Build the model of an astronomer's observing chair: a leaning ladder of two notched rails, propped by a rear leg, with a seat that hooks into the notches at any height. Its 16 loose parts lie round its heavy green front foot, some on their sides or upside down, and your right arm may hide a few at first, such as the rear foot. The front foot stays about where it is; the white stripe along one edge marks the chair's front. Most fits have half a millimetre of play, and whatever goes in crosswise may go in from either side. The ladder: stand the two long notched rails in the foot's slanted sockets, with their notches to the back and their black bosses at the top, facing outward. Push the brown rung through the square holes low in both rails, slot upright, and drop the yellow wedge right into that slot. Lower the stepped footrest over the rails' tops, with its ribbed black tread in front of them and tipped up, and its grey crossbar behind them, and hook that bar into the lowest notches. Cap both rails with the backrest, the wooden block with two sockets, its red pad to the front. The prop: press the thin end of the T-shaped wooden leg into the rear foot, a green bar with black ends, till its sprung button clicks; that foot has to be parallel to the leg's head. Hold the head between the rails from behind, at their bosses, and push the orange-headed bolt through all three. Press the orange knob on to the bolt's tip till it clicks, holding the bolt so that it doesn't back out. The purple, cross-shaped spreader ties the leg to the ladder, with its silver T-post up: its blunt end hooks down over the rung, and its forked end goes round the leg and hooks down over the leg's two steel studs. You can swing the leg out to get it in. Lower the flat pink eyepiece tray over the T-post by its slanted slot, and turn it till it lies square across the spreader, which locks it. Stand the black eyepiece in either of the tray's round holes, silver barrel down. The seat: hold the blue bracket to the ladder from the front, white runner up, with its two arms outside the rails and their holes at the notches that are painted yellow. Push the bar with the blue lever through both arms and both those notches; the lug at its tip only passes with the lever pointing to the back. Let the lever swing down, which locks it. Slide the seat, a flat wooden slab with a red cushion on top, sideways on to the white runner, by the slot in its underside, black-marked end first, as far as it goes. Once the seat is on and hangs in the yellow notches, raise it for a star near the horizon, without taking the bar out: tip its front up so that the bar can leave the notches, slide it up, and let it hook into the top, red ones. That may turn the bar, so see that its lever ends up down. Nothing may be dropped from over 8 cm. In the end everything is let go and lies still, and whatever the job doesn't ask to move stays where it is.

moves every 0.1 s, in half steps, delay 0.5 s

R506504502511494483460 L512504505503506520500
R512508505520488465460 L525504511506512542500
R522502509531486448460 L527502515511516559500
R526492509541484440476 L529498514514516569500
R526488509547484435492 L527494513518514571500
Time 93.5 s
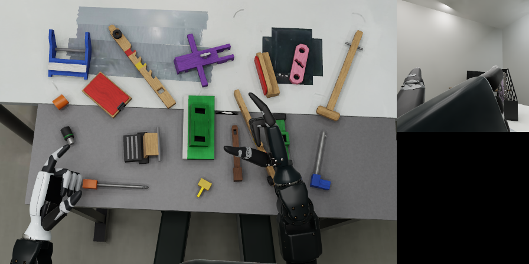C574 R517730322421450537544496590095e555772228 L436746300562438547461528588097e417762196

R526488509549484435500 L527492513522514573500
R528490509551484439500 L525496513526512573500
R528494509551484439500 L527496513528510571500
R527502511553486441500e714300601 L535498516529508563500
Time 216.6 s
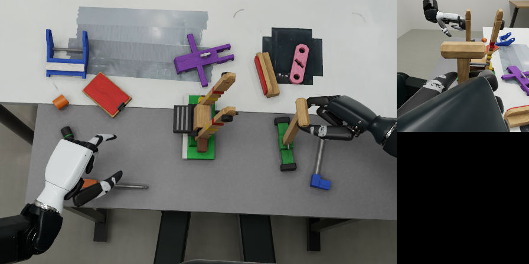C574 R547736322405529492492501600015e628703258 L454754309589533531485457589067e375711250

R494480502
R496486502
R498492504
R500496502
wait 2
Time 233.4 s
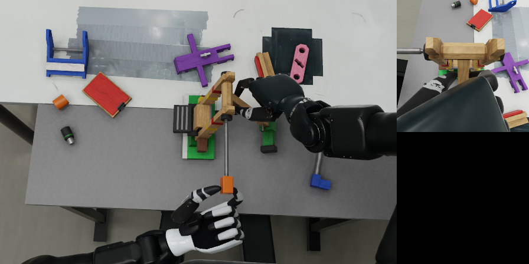C574 R516737331432573502501498600015e581655290 L510727286520431570597524497019e417763243

R502502500500502492491
R504504500499504486491
R500500498501502490491
hold
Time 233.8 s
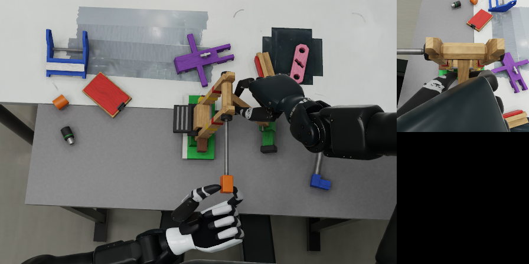C574 R516737331432573502501498600015e581655290 L510727286519431570597524497019e417763244

hold
hold
hold
hold
hold
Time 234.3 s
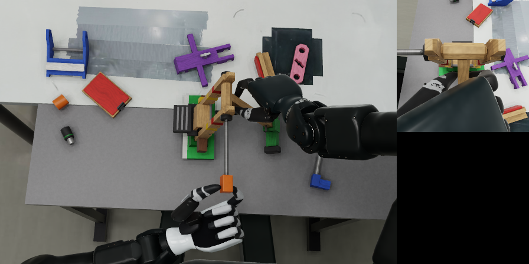C574 R517737331436577503503498600015e579653290 L510727286519431570597524497019e417763244

hold
L499500510500502502490
L497500516
L497500516
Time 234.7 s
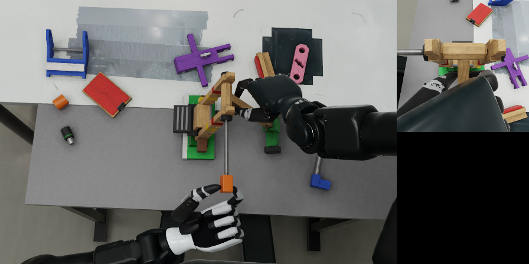C574 R517737331436577504503498600015e579653290 L510727286519431570597524497019e417762244

L499500512
L499500510
L498500508
L496500508
L496500508
L499500510
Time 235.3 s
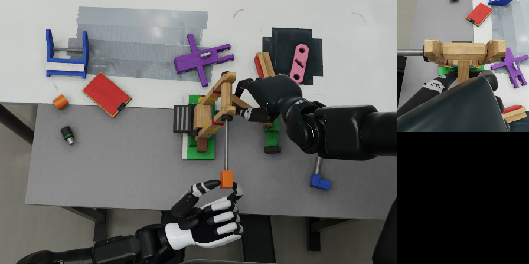C574 R517737331436577504503498600015e579653290 L510727288520432570597524495019e417762246

L499500512
L499500514
L499500510
L498500506
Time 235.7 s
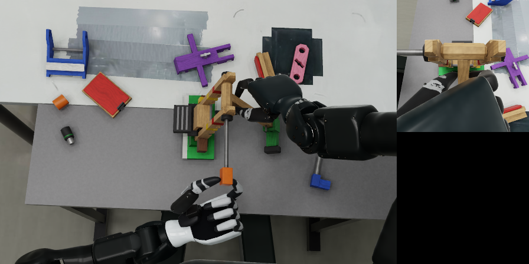C574 R517737331436577504503498600015e579653290 L510727290520432570597524495019e417761247

L498500504
L498500504
L498500504
hold
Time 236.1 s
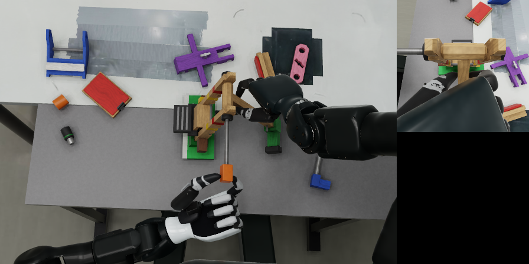C574 R517737331437577504503498600015e579653290 L510727291521432570597524495019e417761248

L500502506
L502502508
L503500516
L501500522
L501500522
L501500520
L501498518
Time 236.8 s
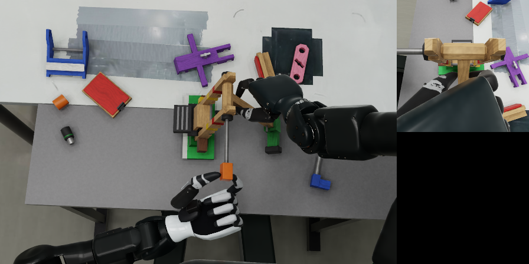C574 R517737331437577504503498600015e578653290 L510727292521431570597524495019e417761249

L501498516
L501498516
L501498514
L500500508
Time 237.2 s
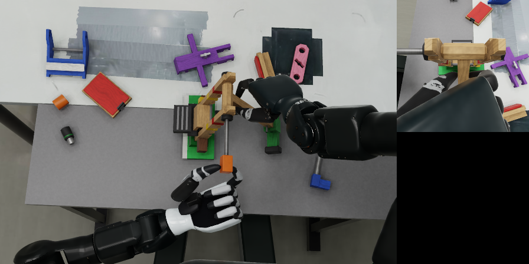C574 R517737331437577504503498600015e578653290 L510728296521432570597525495019e418760251

hold
hold
hold
L503498510
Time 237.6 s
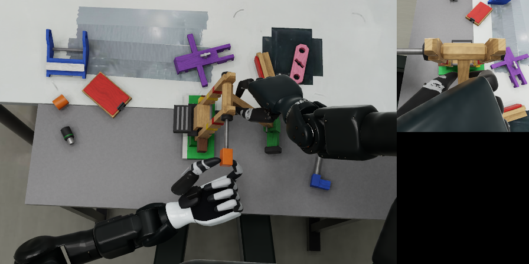C574 R517737331437577504503498600015e578653290 L510728299521432570597525496019e418759253

L503500518500498502490
L503500516
L503498510
L500498508
L500498508
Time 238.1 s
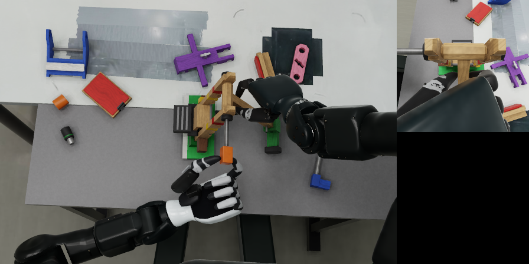C574 R517737331437577504503498600015e578653290 L510728300521432570597525496019e418759254

L501500510
L499500510
L499500510
L501500512
